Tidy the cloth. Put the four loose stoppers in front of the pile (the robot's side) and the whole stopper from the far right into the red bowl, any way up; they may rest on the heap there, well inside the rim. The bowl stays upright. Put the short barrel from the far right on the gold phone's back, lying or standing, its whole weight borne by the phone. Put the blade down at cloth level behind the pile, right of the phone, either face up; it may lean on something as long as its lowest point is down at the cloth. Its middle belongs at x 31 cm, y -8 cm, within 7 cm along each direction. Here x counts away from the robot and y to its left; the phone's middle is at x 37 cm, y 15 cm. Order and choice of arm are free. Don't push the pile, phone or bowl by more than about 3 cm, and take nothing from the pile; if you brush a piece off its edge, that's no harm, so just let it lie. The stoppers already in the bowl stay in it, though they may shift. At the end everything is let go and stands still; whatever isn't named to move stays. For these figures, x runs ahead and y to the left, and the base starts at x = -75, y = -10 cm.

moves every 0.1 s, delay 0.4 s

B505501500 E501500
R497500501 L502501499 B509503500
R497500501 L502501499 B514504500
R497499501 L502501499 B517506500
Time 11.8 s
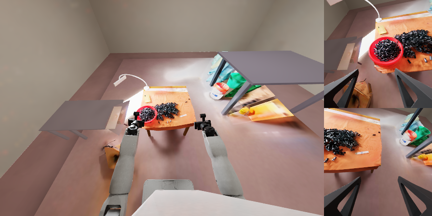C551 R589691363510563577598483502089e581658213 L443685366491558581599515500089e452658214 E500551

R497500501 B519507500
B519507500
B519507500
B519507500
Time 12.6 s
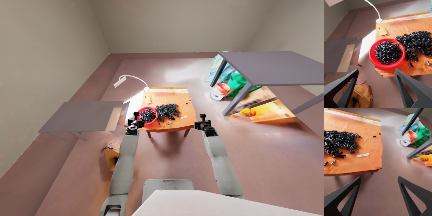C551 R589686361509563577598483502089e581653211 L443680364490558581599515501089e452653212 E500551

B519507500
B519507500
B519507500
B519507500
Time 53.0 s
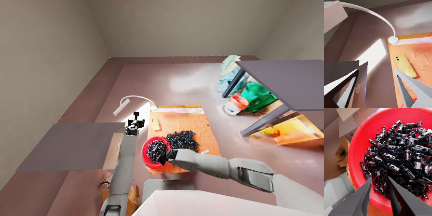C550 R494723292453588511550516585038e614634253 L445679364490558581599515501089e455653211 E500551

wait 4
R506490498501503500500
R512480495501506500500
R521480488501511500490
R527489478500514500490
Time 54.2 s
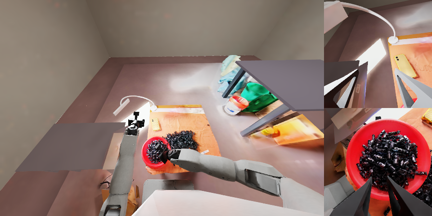C550 R499715295455587523561511579032e620633248 L445679364490558581599515501089e455653211 E500551

R529502475500516500500
R529503474500516500500
R528504474499515499500
R526504476499514499500
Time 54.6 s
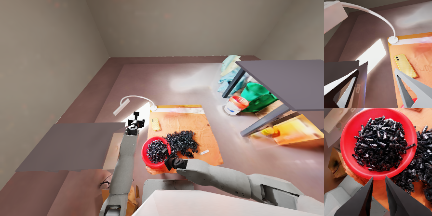C550 R512714287463587533577509563028e629633233 L445679364490558581599515501089e455653211 E500551

R516502483499509500500e505499471
R508509489499508500500e495505473
R504516492500510500500
R500517492500510501500
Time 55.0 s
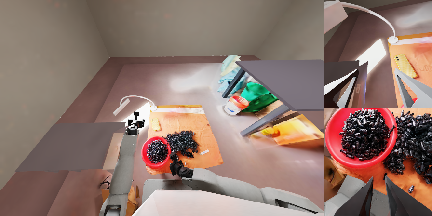C550 R524715281473586543590507544028e634633221 L445679364490558581599515501089e455653211 E500551

R498510492499505501500
R497507496e492506486
R497507501e491506487
R496508498
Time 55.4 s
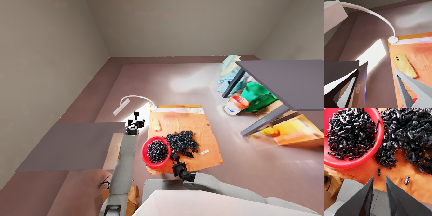C550 R529717280479585548595505531028e634633214 L445679364490558581599515501089e455653211 E500551

R493509492497498501500
R495508496
R496508499e491505490
R496506498e491505487
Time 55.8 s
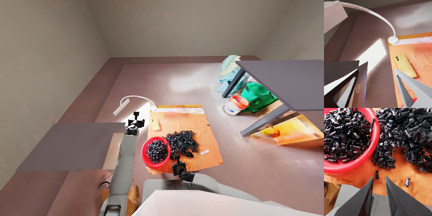C550 R530721281482585550596505526028e630636210 L445679364490558581599515501089e455653211 E500551

R495503495
R494503490
R496502492
R497501495
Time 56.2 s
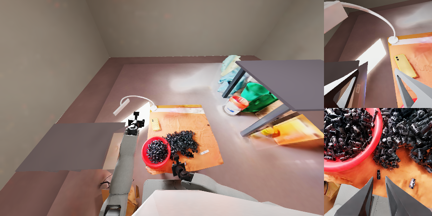C550 R529724282482585549596505527028e628637209 L445679364490558581599515501089e455653211 E500551

R498501495
R498500497
R499500498
hold
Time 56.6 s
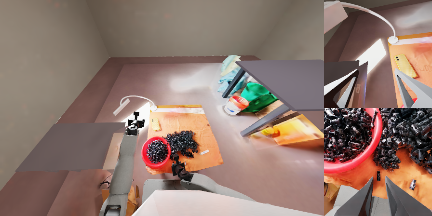C550 R529724281481586548596505527028e627638207 L445679364490558581599515501089e455653211 E500551

hold
hold
R499506501500497500500
R498513502500494500500
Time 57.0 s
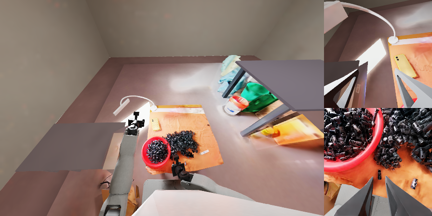C550 R528725280481586548596506528028e627638207 L445679364490558581599515501089e455653211 E500551

R500516505501495499500
R501512512502497499500e494504504
R500507512e493504501
R499505509
R499504505
R500503505
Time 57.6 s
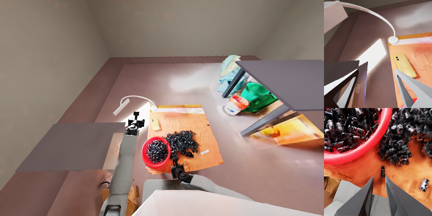C550 R527731278477587545594507534028e626638207 L445679364490558581599515501089e455653211 E500551

R500501505500500500472
R500499504500500500472
R503500504501500499486
R504500504501500499492
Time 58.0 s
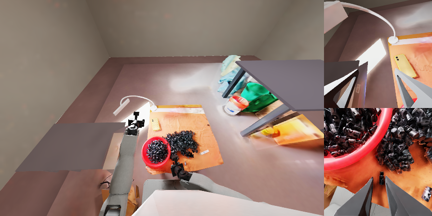C550 R527732281477586545594506535028e625639208 L445679364490558581599515501089e455653211 E500551

R503500505501501499492
R502499504501500499492
R503490502
R503481501
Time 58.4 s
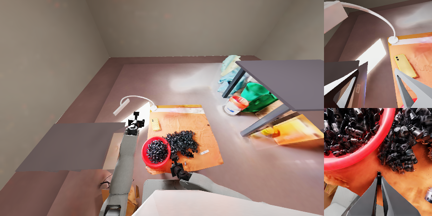C550 R526733280476586545593508535009e624639208 L445679364490558581599515501089e455653211 E500551

R501471498e508495489
R500467496e508495485
R499481492
R498496488
R499502493
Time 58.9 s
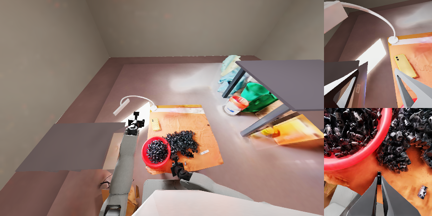C550 R527728282478586546593505535009e625639208 L445679364490558581599515501089e455653211 E500551

R499500496
R499500496
R499500496
R499500496
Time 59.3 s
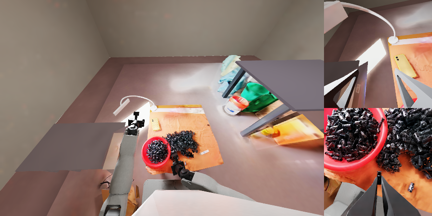C550 R527721282477585547594505535009e627638205 L445679364490558581599515501089e455653211 E500551

R499500497
hold
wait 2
R490491502499498501492
R481482504498495501492
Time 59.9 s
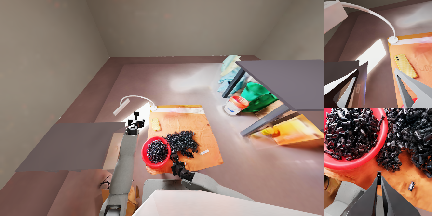C550 R527721281478586546594505535009e627638205 L445679364490558581599515501089e455653211 E500551

R471480509499493502492
R465483516501493503492
R463488517500493503492e475514511
R463492515500493502492e472514511
R464496514499494501492
R463498510498493502492
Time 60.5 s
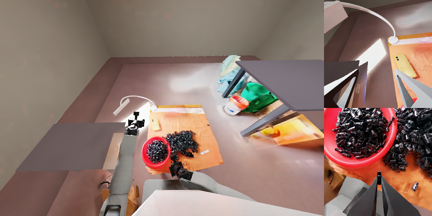C550 R521718280474587541591508542009e625639207 L445679364490558581599515501089e455653211 E500551

R463496516500494502492
R464496518500494501492
R464498516500493502492
R465499514500494502492e480504531
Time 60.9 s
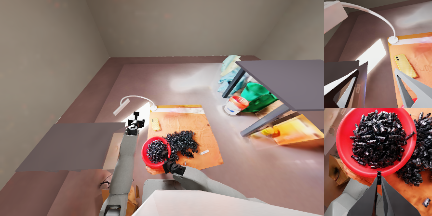C550 R507716283468588536585511551009e616643212 L445679364490558581599515501089e455653211 E500551

R478499512500496501492e488500527
R485502514501497500492
R487505514501497500492
R487508511500497500492
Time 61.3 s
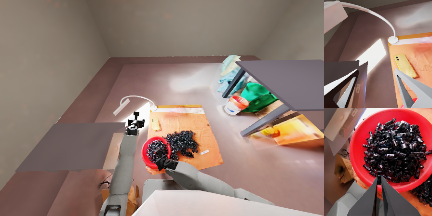C550 R493717287462588530580514558009e607646220 L445679364490558581599515501089e455653211 E500551

R485504507e492498520
R490500507501498501492e496497518
R494499510
R497502511
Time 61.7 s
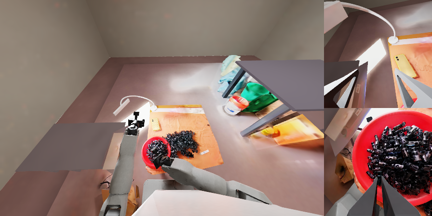C550 R488719289461588528577515562009e604647227 L445679364490558581599515501089e455653211 E500551

R496504508
R493503506e495498512
R492502507e495498514
R495501509
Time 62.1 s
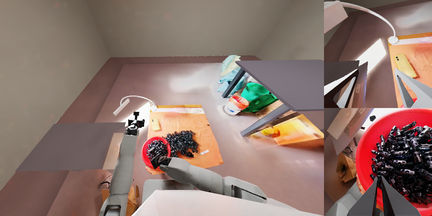C550 R484722289459588525575516564009e601646232 L445679364490558581599515501089e455653211 E500551

R497499509502501500514
R498498507501500500514
R498497506501500500511
R498497506
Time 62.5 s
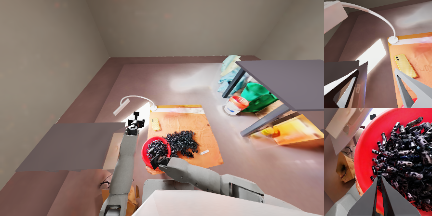C550 R482724289459588525575517565009e600646234 L445679364490558581599515501089e455653211 E500551

R498497505
R498497505
R498498504
R499498503
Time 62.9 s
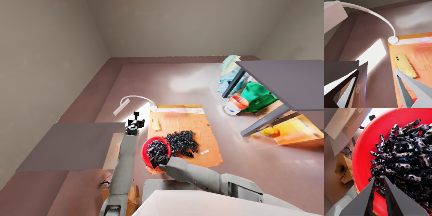C550 R482725290459588525575516564021e600646235 L445679364490558581599515501089e455653211 E500551

hold
hold
hold
R508489498500502500500
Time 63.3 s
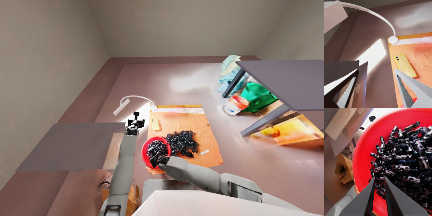C550 R482724291459588526575516564021e599646235 L445679364490558581599515501089e455653211 E500551

R515479497500505500500
R525478494501508500508
R534489487500509499508
R537498481499510499505
R539501482499510499500
R538501485500510499500
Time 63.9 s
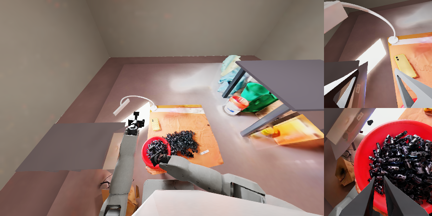C550 R483719293460587529577515562021e601646235 L445679364490558581599515501089e455653211 E500551

R537501488500510499500
R537502487500510499500
R537503486500510499500e517494464
R538503485499511499500e515494461
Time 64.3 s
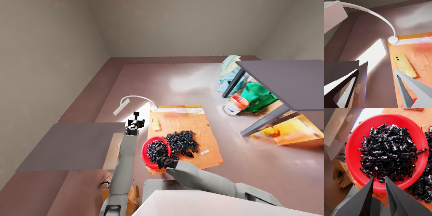C550 R498715289467587536586512550028e612644224 L445679364490558581599515501089e455653211 E500551

R538504483499511499500
R536504481499510500500
R537504484499510499500e514490466
R539502488500511498500e511491464
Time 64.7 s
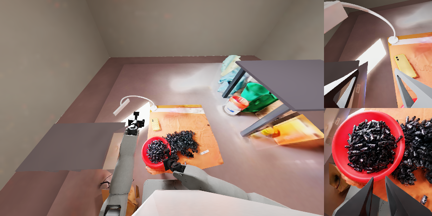C550 R511714288472587542592511539028e619642215 L445679364490558581599515501089e455653211 E500551

R538503485500511498500
R533504479499509500500
R537504483499510499500e510488467
R540503489500511498500e505489465
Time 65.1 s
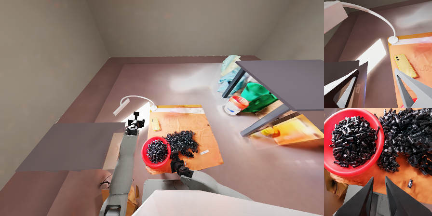C550 R528714285481586547597509522028e625638202 L445679364490558581599515501089e455653211 E500551

R535503486500510498500
R518505481498506500500
R511511488498505500500e493499480
R513514498500507499500e485504480
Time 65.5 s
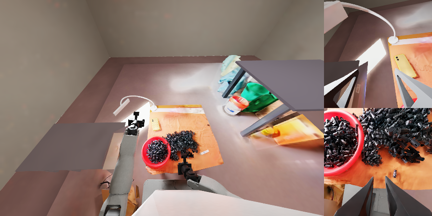C550 R542715282490586550599508507028e629634192 L445679364490558581599515501089e455653211 E500551

R510515500500507500500
R500511492498503501500
R499509495e487503488
R500509501e485505488
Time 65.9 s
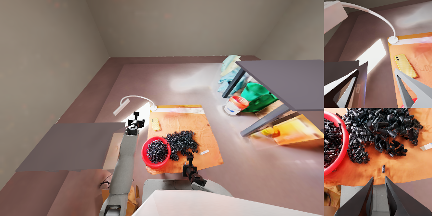C550 R551716279497586552600506497028e630632184 L445679364490558581599515501089e455653211 E500551

R498510499
R497510497
R499509499
R499508500e487504491
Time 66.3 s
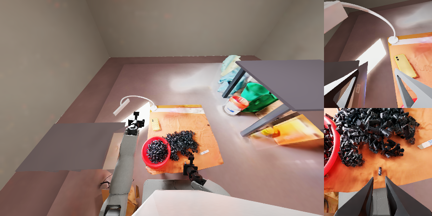C550 R553720280499585552600506493028e625634180 L445679364490558581599515501089e455653211 E500551

R499508500e484504489
R498505499
R496504494
R498503494
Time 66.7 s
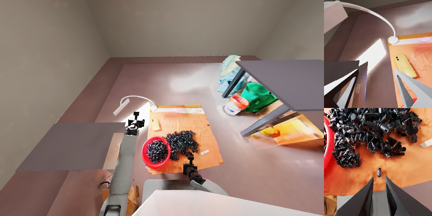C550 R554723280499586551600505492028e622635179 L445679364490558581599515501089e455653211 E500551

R499502496
R500502496
R500502496
R499501497
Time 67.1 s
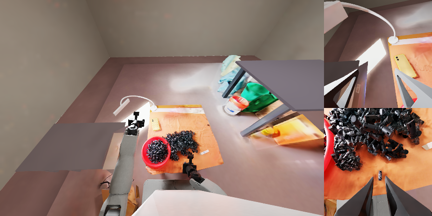C550 R553724282499585552600506492028e618637177 L445679364490558581599515501089e455653211 E500551

hold
hold
hold
hold
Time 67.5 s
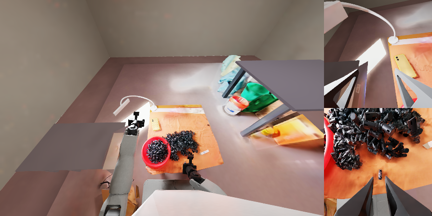C550 R553724282499586552600506492028e618637177 L445679364490558581599515501089e455653211 E500551

R501507502
R501513504500499500500
R502516506501498500500
R501512510
R502507512e489505501
R501504510e488505498
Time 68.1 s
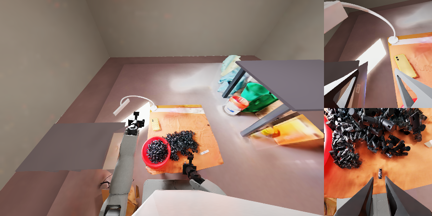C550 R553727280498586550600506493028e618637177 L445679364490558581599515501089e455653211 E500551

R498503506
R499503501
R501502501500500499472
R500500502500500499472
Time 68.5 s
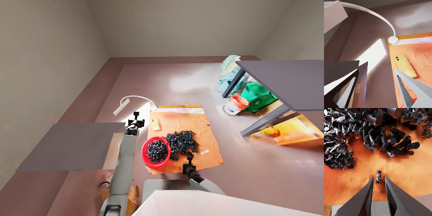C550 R554732283497586551600506495028e617638178 L445679364490558581599515501089e455653211 E500551

R499499503500500500486
R500500502500500500491
R501500502500500500491
R501500501500500500491
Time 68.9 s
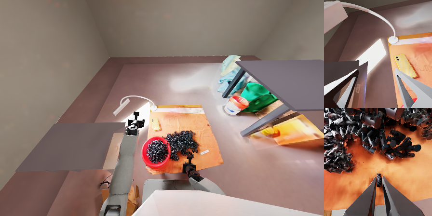C550 R554733283497586551600506494012e615639178 L445679364490558581599515501089e455653211 E500551

R500491499
R500481498
R500471498
R501467497e500493482
R502480497e497496485
R500493496
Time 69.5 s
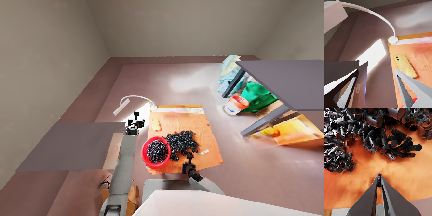C550 R553731283497586551600506495010e615639177 L445679364490558581599515501089e455653211 E500551

R495500495
hold
hold
hold
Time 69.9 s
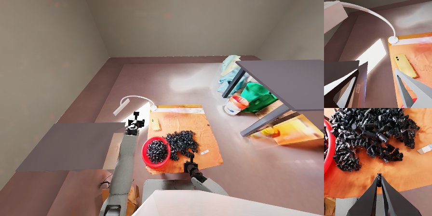C550 R555721283498586552600505495010e615637173 L445679364490558581599515501089e455653211 E500551

R489490501500495500491
R479481503500491501491
R468480506500488502491
R468484512501488502491e492508512
R468489515501488501491e488511514
R465493511500489501491
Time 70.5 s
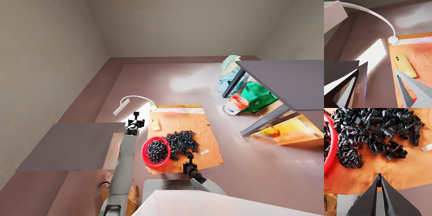C550 R553722282497587550600506496010e615637173 L445679364490558581599515501089e455653211 E500551

R460495510500489502491
R463497511500489502491
R465497513500489501491
R465497513500489501491
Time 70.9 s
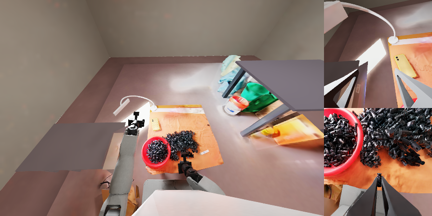C550 R541716283487587548599507514010e614639176 L445679364490558581599515501089e455653211 E500551

R463496513501488502491e495509535
R464497512501488501491e496508537
R467497514500489501491
R468498515500489501491
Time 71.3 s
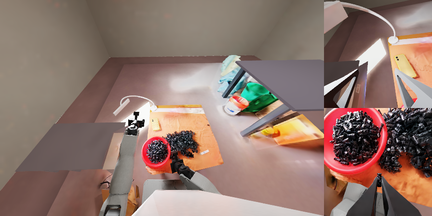C550 R525716284477588542595510530010e610643184 L445679364490558581599515501089e455653211 E500551

R464499514500489501491
R464500511500489501491e490505541
R477499510500493500491e497502534
R484501512501494500491
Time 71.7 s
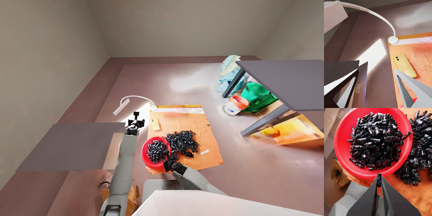C550 R508716286468588536587513547010e607646198 L445679364490558581599515501089e455653211 E500551

R488505514502495500491
R486508509500494500491
R485505505500495501491e499499526
R491500506e503497524
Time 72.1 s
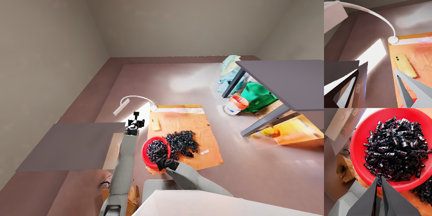C550 R495717287462588529580516558010e603648210 L445679364490558581599515501089e455653211 E500551

R497501511
R502504512
R500507506
R498506504500499500491e501498514
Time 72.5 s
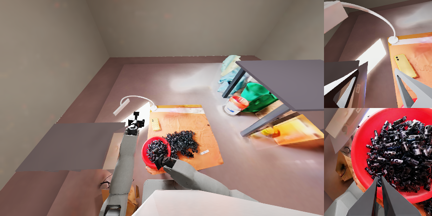C550 R489720287459588525575517563010e602649217 L445679364490558581599515501089e455653211 E500551

R495504503e502497517
R497503508
R500501511
R501501506502500499514
